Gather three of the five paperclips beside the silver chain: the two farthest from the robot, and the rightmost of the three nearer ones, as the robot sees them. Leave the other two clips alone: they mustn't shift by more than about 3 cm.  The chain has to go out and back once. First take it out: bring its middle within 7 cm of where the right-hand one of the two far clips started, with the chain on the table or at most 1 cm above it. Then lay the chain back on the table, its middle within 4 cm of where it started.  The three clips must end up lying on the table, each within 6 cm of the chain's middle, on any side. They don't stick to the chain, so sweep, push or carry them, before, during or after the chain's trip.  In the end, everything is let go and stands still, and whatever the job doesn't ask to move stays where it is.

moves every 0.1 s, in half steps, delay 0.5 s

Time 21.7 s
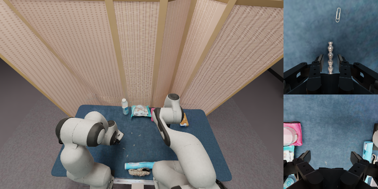C548 R548714366501600501503500400085e549629248 L440790354501600493456494410030e430628308

L585480556502514501500
L586490559500514503500
L586500562499514504500
L585506563499512504500
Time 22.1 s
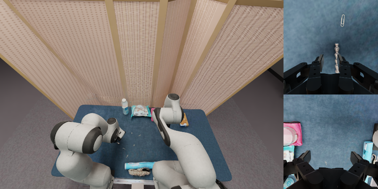C548 R548714366501600501503500400085e549629248 L445783358502600495452496412030e430626301

L585518563499512504500
L583526562499512504500
L576530559499512504500
L558528545498508506500
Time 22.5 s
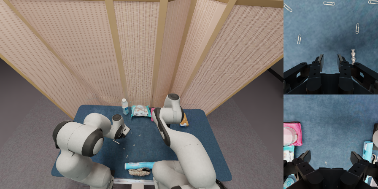C548 R548714366501600501503500400085e549629248 L456778366502600499446500416030e432626301

L543534536498510506500
L531538529498510506500
L522536524501512506500
L515536519501514506500
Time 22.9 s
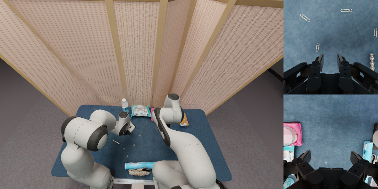C548 R548714366501600501503500400085e549629248 L468779374502600500440502420030e435629308

L511532516502516504500
L505524514502514504500
L503520512502518504500
L500516513502520504500
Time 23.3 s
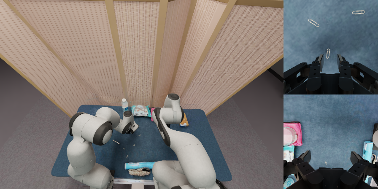C548 R548714366501600501503500400085e549629248 L474784378502600499435501424030e438632316

L499514512502516504500
L497514513502510504500
L497514513502506504500
L497514513502504504500
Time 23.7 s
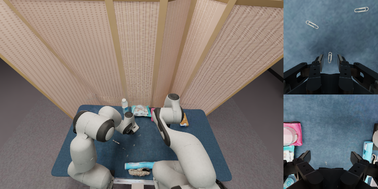C548 R548714366501600501503500400085e549629248 L476788378502600499431500428030e440635320

L497512513
L499508514
L499504514
L499504514
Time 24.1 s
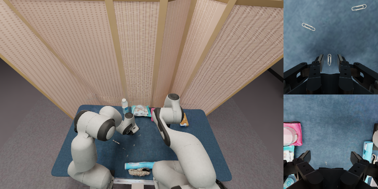C548 R548714366501600501503500400085e549629248 L476790377502600499427500432030e440636321

L499504514
L499504514
L499504514
L499504514
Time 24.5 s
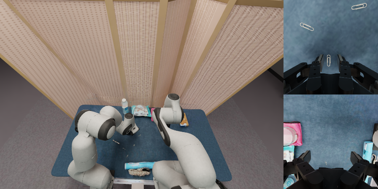C548 R548714366501600501503500400085e549629248 L475791377502600499426500432030e440637322

L499504514
L499504514
L499504514
L499504514
L499504514
L499504514
L499498514502500504470
L499494514502500504470
L499494517503500502472
L501490516503500502487
L500490513502500501493
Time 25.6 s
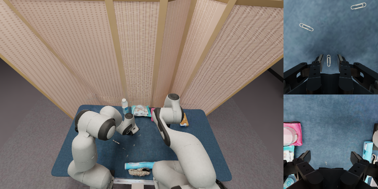C548 R548714366501600501503500400085e549629248 L475791377501600499425500433030e440636322

L500492510500502503493
L494472505500486503493
L488452503500470503493
L477448497500454503493
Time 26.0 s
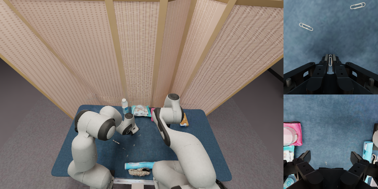C548 R548714366501600501503500400085e549629248 L475791377501600499426500433007e440636322

L469444491500448503493
L461450482500444503493
L456458471498444503493
L455466467498442503493
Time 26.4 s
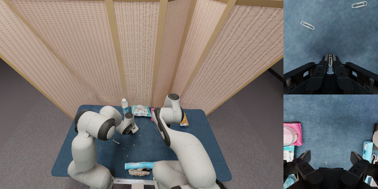C548 R548714366501600501503500400085e549629248 L475790378501600500427501432007e440636321

L456470466498442503493
L457472467499442502493
L460474467499442502493
L462474468499444502493
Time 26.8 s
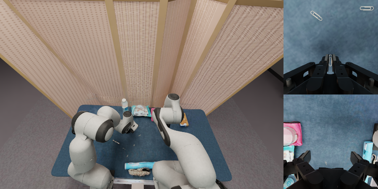C548 R548714366501600501503500400085e549629248 L472786379501600500445501416007e439634318

L461476469502444501493
L462476471502442501493
L462476471503442500493
L465478470501442498493
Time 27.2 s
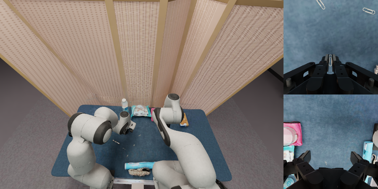C548 R548714366501600501503500400085e549629248 L465785377500600499470499405007e437632315

L465478470501442498493
L465478470501442498493
L464478472502442501493
L465480473502442501493
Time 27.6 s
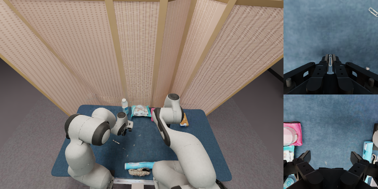C548 R548714366501600501503500400085e549629248 L459785374499600499497499400007e436631313

L465480473503444500493
L466482471503444500493
L466484471503444500493
L466488471501442498493
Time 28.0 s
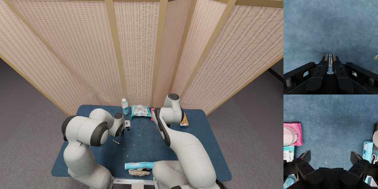C548 R548714366501600501503500400085e549629248 L453785372500600498525498403007e434629311

L468490473501442498493
L473494476501444498493
L477498477501450498493
L485498481503458500493
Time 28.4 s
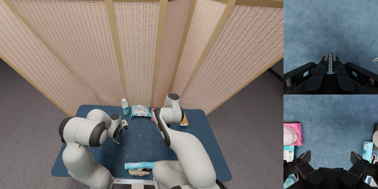C548 R548714366501600501503500400085e549629248 L446785370499600498550499413007e433629309

L492502484501472498493
L497506488501482498493
L500510490501490498493
L503516492500494500493
